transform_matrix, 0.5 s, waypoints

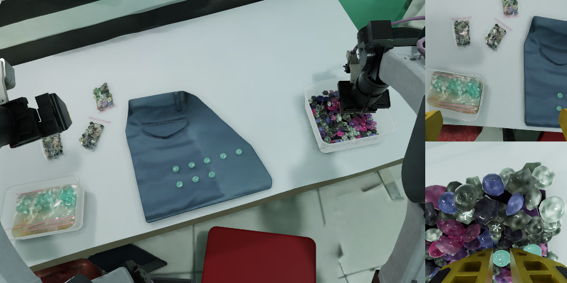R 437 -231 41, 20 0 -98, 0 -100 0, 13. L 239 372 304, 43 19 -88, 38 -92 -1, 94. Camera 3 -3 725, 45 14 -88, 6 -99 -12
right matrix: 0.981 0.004 0.196 0.437 0.004 -1.000 0.000 -0.231 0.196 0.001 -0.981 0.041; gripper: 0.013
left matrix: 0.818 0.381 0.431 0.239 0.333 -0.924 0.186 0.372 0.469 -0.008 -0.883 0.304; gripper: 0.094

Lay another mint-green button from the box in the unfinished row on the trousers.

right matrix: 0.982 0.013 0.191 0.422 0.011 -1.000 0.008 -0.206 0.191 -0.006 -0.982 0.120; gripper: 0.009
left matrix: 0.822 0.372 0.432 0.238 0.325 -0.928 0.181 0.373 0.468 -0.009 -0.884 0.304
